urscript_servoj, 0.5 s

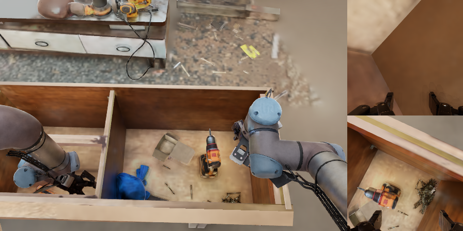R joints 87 -86 132 -138 -92 -118, 418 -206 452, 4 -2 -100, -90 -43 -2, 87. L joints 108 -25 112 -123 -136 189, 318 356 166, -32 -85 -41, 68 -51 53, 57. Camera 48 30 1408, 46 1 -89, 2 -100 0
servoj([1.5235, -1.5095, 2.2990, -2.4006, -1.6036, -2.0538]) # right
rq_move(2) # right
servoj([1.8932, -0.4306, 1.9464, -2.1465, -2.3655, 3.2912]) # left
rq_move(88) # left

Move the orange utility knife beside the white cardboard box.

servoj([1.3019, -1.7660, 2.2300, -2.0340, -1.5810, -2.0930]) # right
rq_move(1) # right
servoj([1.9262, -0.2686, 1.8262, -2.3860, -2.1677, 2.8352]) # left
rq_move(85) # left
